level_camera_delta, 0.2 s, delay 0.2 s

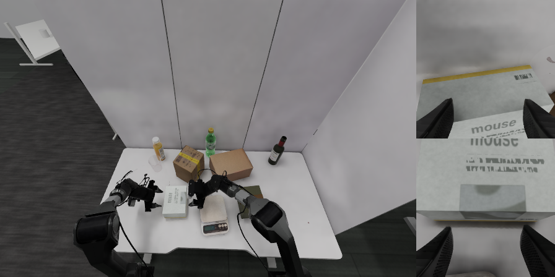R -77 884 374, -61 79 -3, -5 0 100, 60. L -239 880 368, 44 88 17, -3 -18 98, 61. Camera 956, 1 75 66, 100 -1 0

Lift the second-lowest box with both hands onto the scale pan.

R506484501499501498499 L495479499499499501499
